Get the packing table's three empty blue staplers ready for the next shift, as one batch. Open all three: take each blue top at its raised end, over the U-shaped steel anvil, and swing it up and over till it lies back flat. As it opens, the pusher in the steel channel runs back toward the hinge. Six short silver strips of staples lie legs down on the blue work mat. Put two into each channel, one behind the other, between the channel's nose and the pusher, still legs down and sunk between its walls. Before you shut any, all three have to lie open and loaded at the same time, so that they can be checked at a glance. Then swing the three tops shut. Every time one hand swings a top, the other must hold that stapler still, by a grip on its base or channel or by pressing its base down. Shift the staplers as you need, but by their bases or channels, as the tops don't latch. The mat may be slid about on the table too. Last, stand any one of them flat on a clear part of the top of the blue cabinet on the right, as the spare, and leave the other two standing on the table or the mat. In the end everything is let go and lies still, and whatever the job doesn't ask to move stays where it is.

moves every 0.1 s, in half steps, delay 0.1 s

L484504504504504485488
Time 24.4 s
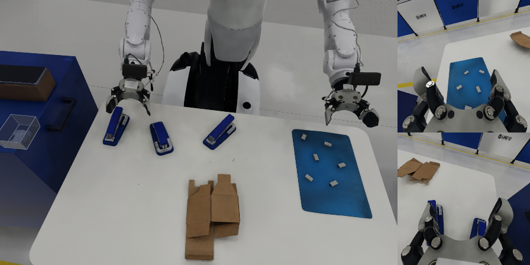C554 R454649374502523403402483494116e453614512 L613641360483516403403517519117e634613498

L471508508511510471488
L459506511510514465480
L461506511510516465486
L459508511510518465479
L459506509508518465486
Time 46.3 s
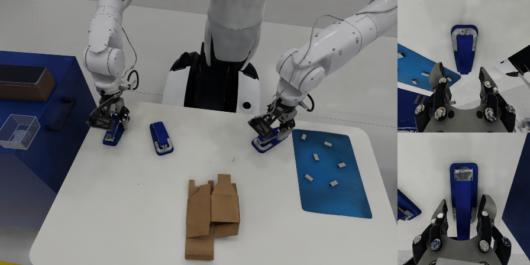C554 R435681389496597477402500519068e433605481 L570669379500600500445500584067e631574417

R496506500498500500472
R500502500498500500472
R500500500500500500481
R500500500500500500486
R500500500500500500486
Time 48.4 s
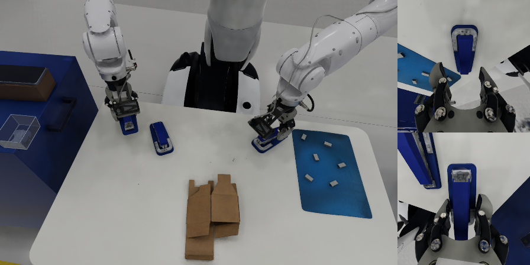C554 R446667389507598479405500468055e425596479 L570669379500600500445500584067e631574417

R556486499498460502490
R556490499498460500490e495488478
R558490497498460500490e495486476
R552492498498460502490
R554492498496460502490
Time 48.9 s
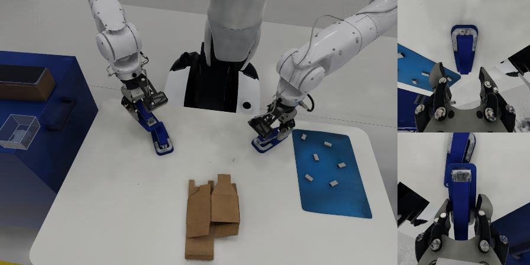C554 R462665390513598483425498434055e425594474 L570669379500600500445500584067e631574417

R558494499498460502490
R560494499498460502490
R560494497498460502490e508496467
R558496499500460502490e506492463
R556496499500460502490
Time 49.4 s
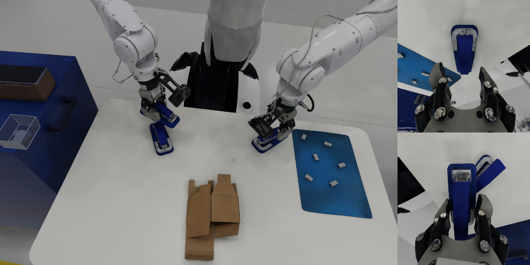C554 R474664391516598486450496414055e427595468 L570669379500600500445500584067e631574417

R556498499500460500490
R556500499500460500490
R554502498500462502490
R556502497500462502490e514484452
R556502499500460500490e512476446
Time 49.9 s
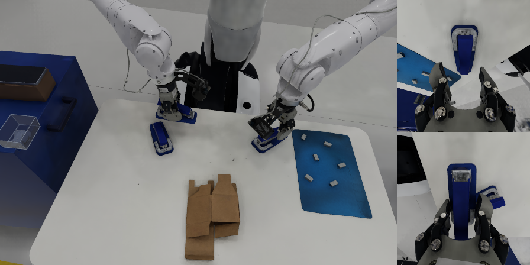C554 R488664391518598493484496401055e432597460 L570669379500600500445500584067e631574417

R550504498502460502490
R552506498502462502490
R556508497502462500490
R554510500502460498490e523462439
R552516500502460498490e516422415
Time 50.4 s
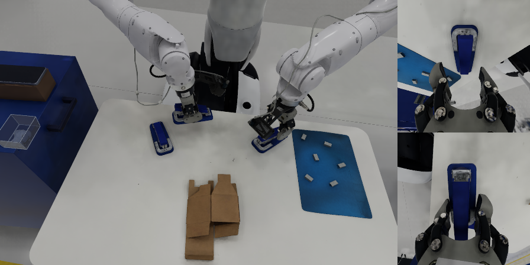C554 R504667392520598503522498403055e439594447 L570669379500600500445500584067e631574417

R538518496502460504490
R531526492502460504490
R527532493500462502490
R507522493498476504490
R504522498500482502490e529474472
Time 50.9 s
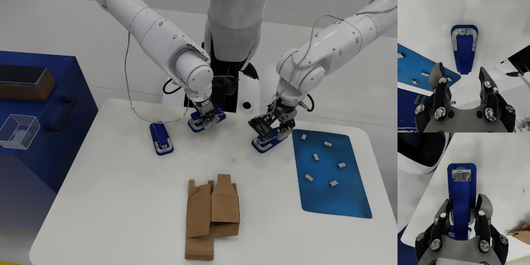C554 R515673392519597512553500415055e447578430 L570669379500600500445500584067e631574417

R506526497502480498490e531480474
R502526496502480500490
R498516496500488502490
R500512498500494500490
R500514500500494500490e520476483
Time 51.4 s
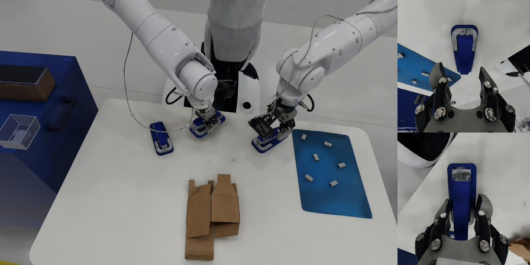C554 R516678392518597515565500424055e453575425 L570669379500600500445500584067e631574417

R500516500500496500490e526472479
R494512497500494502490
R493512495
R498514496
R500510500500500500514e515486490
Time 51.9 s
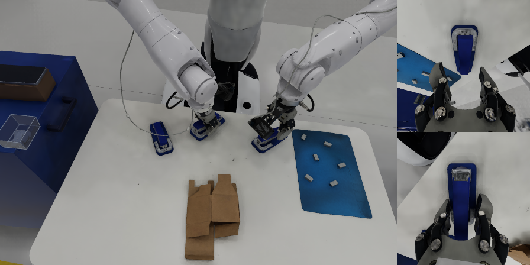C554 R516681392518597516567500426055e457572422 L570669379500600500445500584067e631574417

R500504500500500500514e513484490
R496500500500498502511
hold
hold
hold
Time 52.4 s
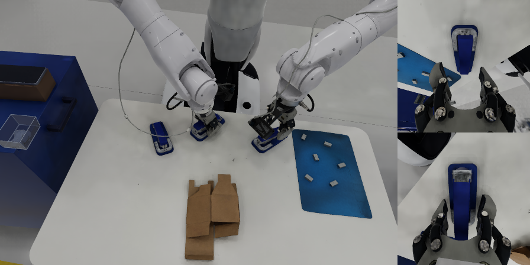C554 R516682392518597517568500426067e459571421 L570669379500600500445500584067e631574417

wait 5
R500484500 L503496496
R500468500 L507490493
R502448498 L513484488
R502434498e491434491 L518480484
R495434495498490498500e499424488 L522478479
R479440490494476503500 L525478477
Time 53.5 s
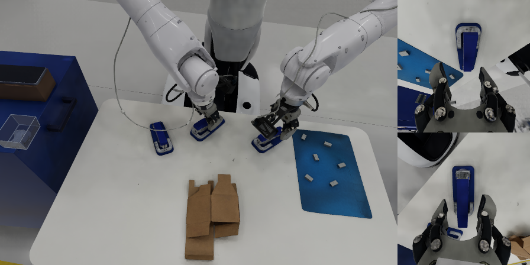C554 R516672392518597517568500427067e457562420 L572666377500600501445500584067e632572417

R464456488494468503500 L531484472
R458468487496464502500 L534490468
R448478486498464502500e519444494 L532502468e504486498
R450482484498464502500e525442493 L531510470e502490498
R439484479497464506500 L527516477
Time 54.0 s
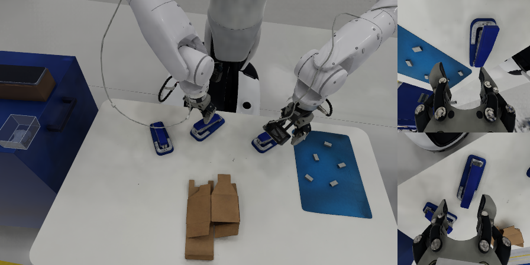C554 R507663390512597519587499451067e458549419 L579664371500600501445499584067e634570417

R443486481496464502500 L522516481
R446490482498464502500 L517518488
R446492482498464502500 L515518490
R448494482500464502500 L511516493
R446494484500464502500 L509514495
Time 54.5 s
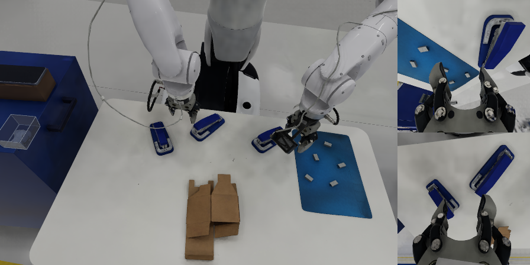C554 R494660386504598520598500483067e461543419 L583668366500600500445500584067e633570417

R446498482500464502500 L506508499
R446500484502464502500 L502504502
R448504484502466502500
R454506485502468502500
R469508492502478500500
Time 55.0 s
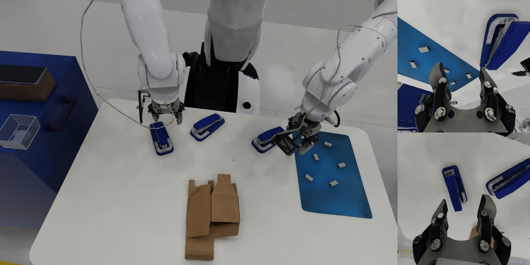C554 R481660381496598521599501516067e462542419 L584669366500600500445500583067e633571417

R477512497504484500500
R480516498504484500500
R481516496502484502500
R486514498502486500500
R492510499502490500500
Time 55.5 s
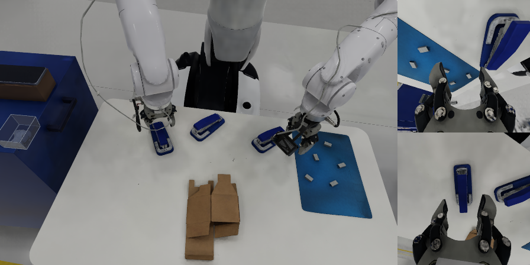C554 R475662379492597522595500531067e463545418 L584669366500600500445500584067e633571417

R494512503
R500516502
R500518502502498500500
R500516502
R500510504
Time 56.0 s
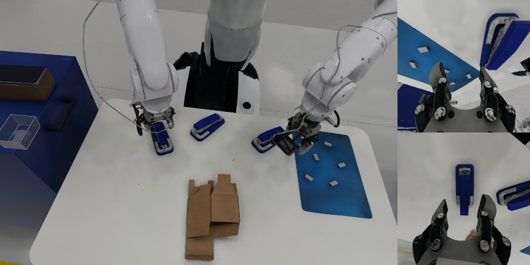C554 R474665379491597522594500535067e464547418 L584669366500600500445500584067e633571417

R500506504
hold
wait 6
R502512502
R504524502
R504540502
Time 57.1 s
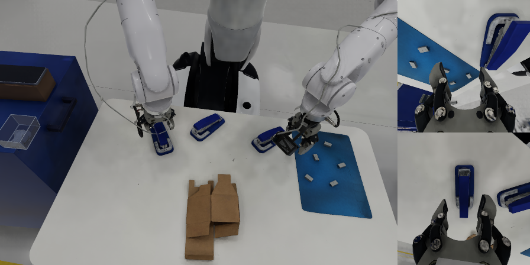C554 R474667379491597523594500535067e464549417 L584669366500600500445500584067e633571417

R502544500
R500532502
R500526502
R500526498
R500526500
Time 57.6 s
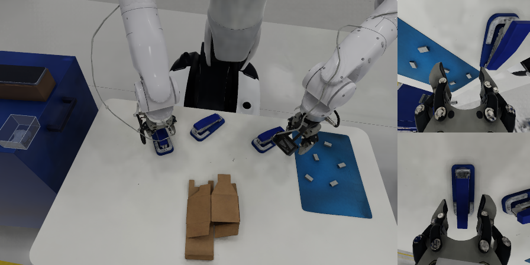C554 R474675380491597523594500535067e467556417 L584669366500600500445500584067e633571417

R500518500
R500514500
R500514500
R500516500
R500512500
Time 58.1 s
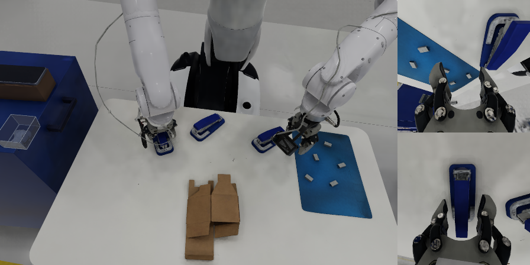C554 R475680380491597523594500535067e468561417 L584669366500600500445500584067e633571417

R498510500
R498512500
R500508500500502500473
R500504500500502500473
R500500498500502500482
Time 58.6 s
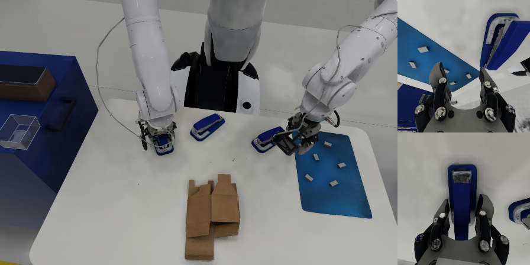C554 R474682380491597523594500535057e468563417 L584669366500600500445500584067e633571417

R502498498500500500486
R502498500498500500486
R502500500498500500486
hold
hold
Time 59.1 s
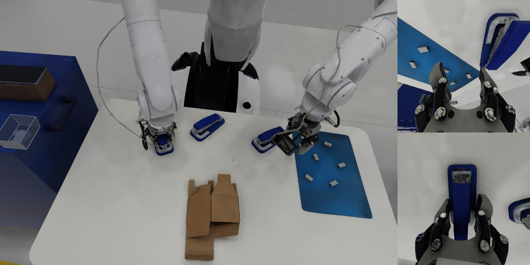C554 R475682380491597522594501535055e468562417 L584669366500600500445500584067e633571417

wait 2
R500482500500504500490
R500466500500508500490
R514444496496518498490
R526432499494530499490
R550432500494536499490
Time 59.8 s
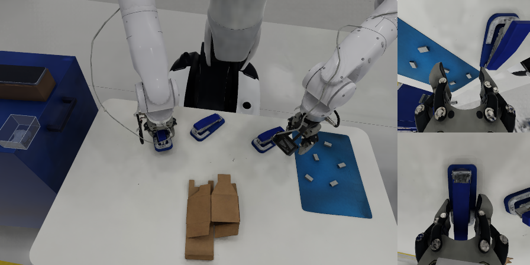C554 R476675380493597522597501524055e466556417 L584669366500600500445500584067e633571417

R567438502496536498490
R577454505496534498490
R575466505496532498490
R557478505498522498490
R559482505498522498490
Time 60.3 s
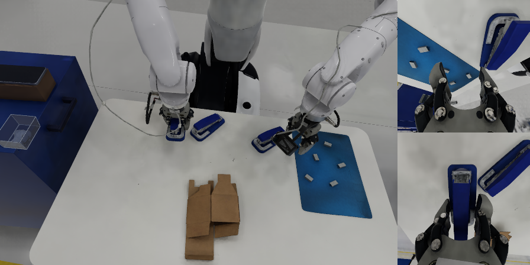C554 R491664382500598520600502493055e464547418 L584669366500600500445500584067e633571417

R567484506498530498490e498506500
R561488507500522498490e498508500
R563494509500524496490
R569498508500530498490
R561498509500522498490
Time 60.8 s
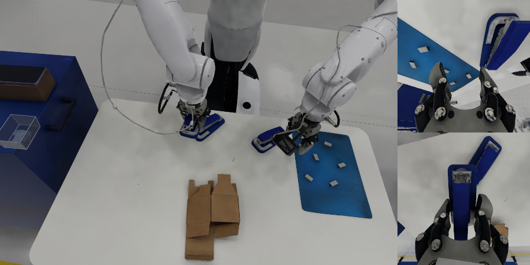C554 R505661383505598518595501469055e465548417 L584669366500600500445500584067e633571417

R561502509500522498490
R570506510500530498490e530510494
R564506511502522496490e537500494
R555510506500520500490
R559514501500530500490
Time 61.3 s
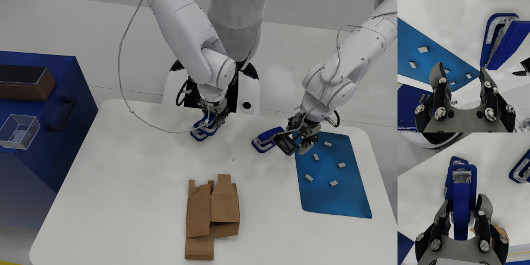C554 R520662385511598516585500448055e470551416 L584669366500600500445500584067e633571417

R559514509502524498490
R558520511502522498490e544512495
R561528507502528498490e552514496
R543524505502520500490
R534532502502520500490
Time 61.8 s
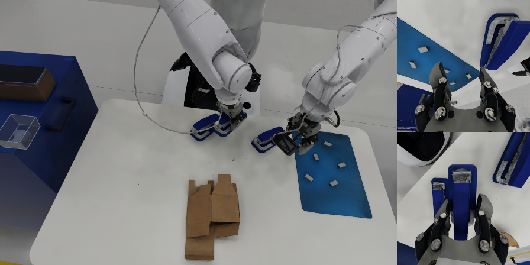C554 R535667386516598515570499429055e478555415 L584669366500600500445500584067e633571417

R534538502502522500490
R531530508502516498490e532516502
R521526506502512498490e526510501
R508528499500512502490
R508528499500512500490
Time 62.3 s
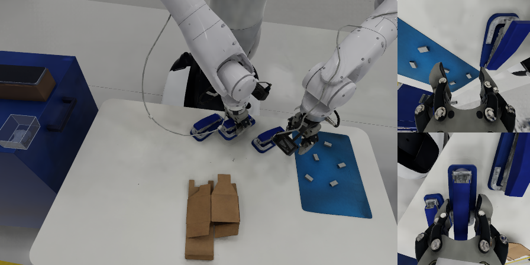C554 R541674387519597513558500418055e484561416 L584669366500600500445500584067e633571417

R507518505502508500490
R504514502
R504514500500502500490
R502518502500502500490
R500518502500504500490
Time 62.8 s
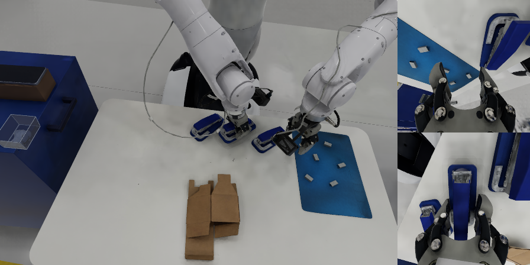C554 R542679387520597513553500415055e485565416 L584669366500600500445500584067e633571417

R502516502e514504502
R502514502e518504502
R500508500500498500514
R500502498500500500514
R500502502500500500511
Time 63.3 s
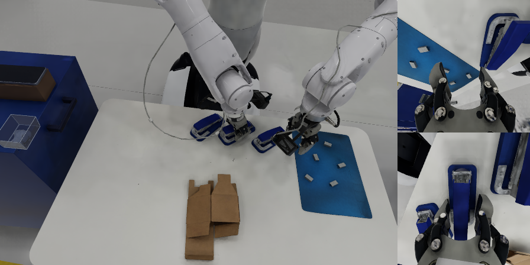C554 R542682387521597512551500414060e487566417 L584669366500600500445500584067e633571417

hold
hold
hold
hold
hold
hold
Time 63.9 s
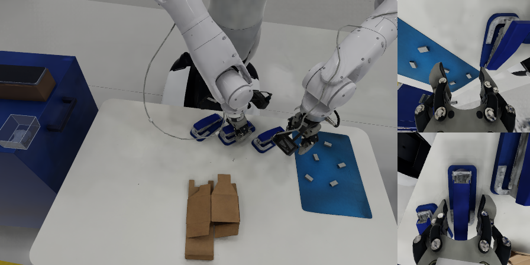C554 R542682387521597512551500414067e487566417 L584669366500600500445500584067e633571417

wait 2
R500484500
R500468500
R501446494
R501434494
R509432495489498495489
R516436496481496490489
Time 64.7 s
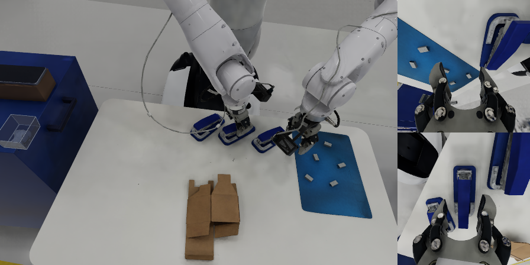C554 R542673387521597511552499414065e484558416 L584669366500600500445500584067e633571417

R530450502474496485478
R541464503468496484483
R548476510468494484474
R550482512470494485482
R550488512470496485474
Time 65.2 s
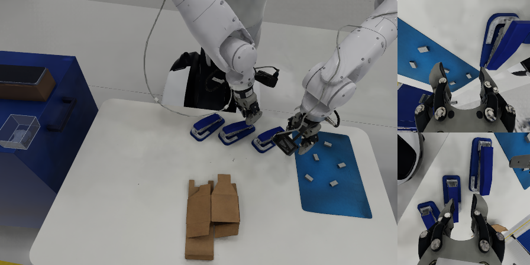C554 R550664387532594489553473419037e478549415 L584669366500600500445500584067e633571417

R552492512468496486482
R554500516468494486480e510530499 L492490503498500502494
R552506516468494486488e516538500 L483480506497500504495
R552510516470498485500 L469466508495500509490
R549516518470496487500 L461458511493500511493
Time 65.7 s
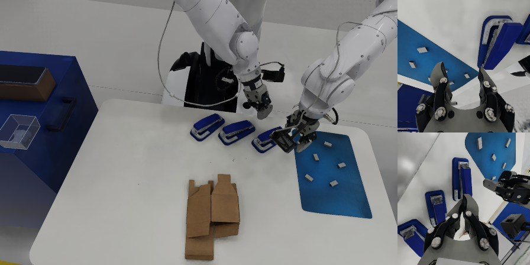C554 R564662387545580460548440436000e481554415 L582667367499600499445500584062e634570417

R540526517471496489500 L448460516491500513489
R531532510473498491500 L438466521491500513493
R519526508483498494500 L454476516493502509500
R509522505492498497500e505536507 L459488513495502509493
R502518498494500499500e495532507 L461496511495498509494
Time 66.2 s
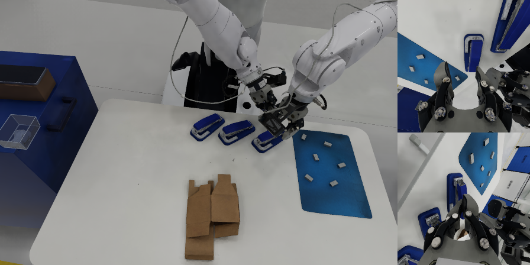C554 R572667390553565446544424452000e490564417 L570660371490599493445500584049e637569418

R500518498496502498500 L459500513495500509500
R502508498 L475502511
R500504498 L483508506498500504495
L484514502497500504495
L484516502
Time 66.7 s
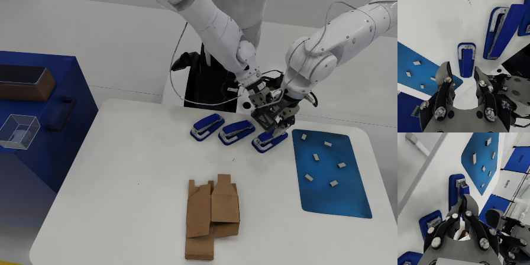C554 R573670390553563444543423454000e489569418 L564660373485598490445500584044e636570418

L488514503e497520504
Re488510501 L492512503498500502500e498518504
Re488510501 L494512503
L496512498
L498516498
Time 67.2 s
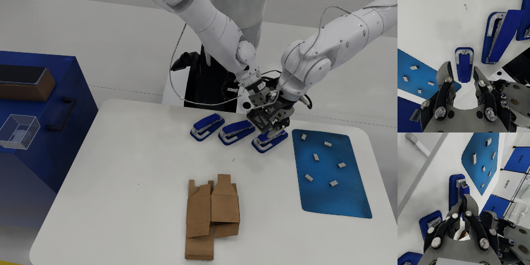C554 R573670390553563444543422454000e488570418 L561663373483598489445500584041e635573419

L498512500
L500506500
hold
hold
hold
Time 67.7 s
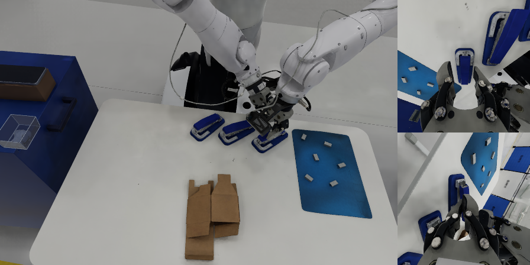C554 R573670390553563444543422454000e488570418 L561665373483598489445500584041e634574419

hold
R505508493500500500504 L498508504
R512516486 L497514508
R511528493 L497522506
R506536501 L496524500
R503526506 L500516498
R502522504e495526509 L498518498
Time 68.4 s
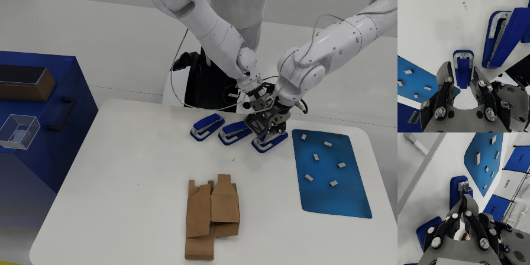C554 R574675388553563443543422454000e490574419 L560669374483598489445500584041e633576419

R502522502e493528509 L496522497
R498520502 L498520500
R500514502 L500516500
R502512502 L498514498
R502510502 L498512500
